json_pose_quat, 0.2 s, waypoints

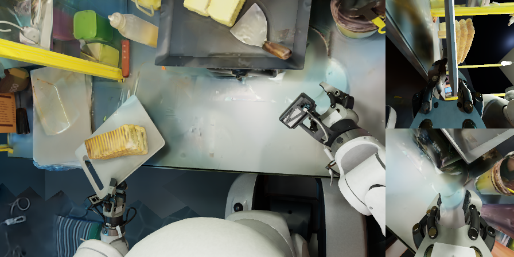R 369 -153 117, 67 42 -61, 68 -68 27, 55. L 121 469 89, 99 -11 5, -5 0 100, 8. Camera 304 -200 865, -1 44 -90, -1 -90 -44
{"right": {"position": [0.369, -0.153, 0.117], "rotation": [0.048, -0.806, -0.394, -0.439], "gripper": 0.055}, "left": {"position": [0.121, 0.469, 0.089], "rotation": [0.538, 0.515, 0.461, 0.483], "gripper": 0.008}}

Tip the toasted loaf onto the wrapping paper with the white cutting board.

{"right": {"gripper": 0.056}, "left": {"position": [0.119, 0.501, 0.091], "rotation": [0.525, 0.504, 0.473, 0.497], "gripper": 0.000}}
